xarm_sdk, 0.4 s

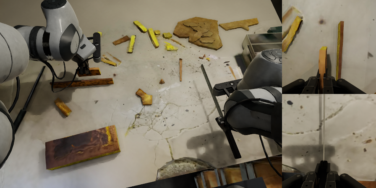R 265 -332 96, -21 0 -98, 4 -100 -1, 17. L 639 172 69, 0 -1 -100, -100 8 0, 9. Camera 147 21 772, 43 -8 -90, -19 -98 0
right.set_servo_cartesian([265.0, -331.7, 96.5, -179.7, 11.9, 2.6])
right.set_gripper_position(163)
left.set_servo_cartesian([639.4, 171.7, 69.4, 179.8, -0.7, -94.8])
left.set_gripper_position(84)

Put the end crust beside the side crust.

right.set_servo_cartesian([265.1, -331.5, 96.5, -179.7, 11.8, 2.6])
right.set_gripper_position(4)
left.set_servo_cartesian([647.8, 171.8, 36.4, 179.7, 0.3, -96.2])
left.set_gripper_position(85)
